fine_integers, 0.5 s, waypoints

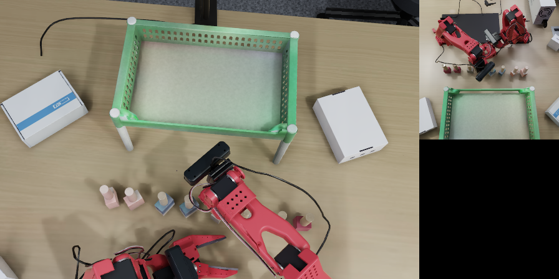R 178 -12 49, -1 -3 -100, -71 -70 2, 41. L 111 -26 34, 46 -82 -33, 88 47 6, 53. Camera 4 7 831, 36 1 -93, 6 -100 2
17838,-1219,4901,28704,-12072,40,4063,11101,-2564,3408,10491,16673,-6675,5318

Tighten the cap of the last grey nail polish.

17323,-1698,6546,29019,-12207,249,4164,11103,-2552,3383,10489,16673,-6674,5354
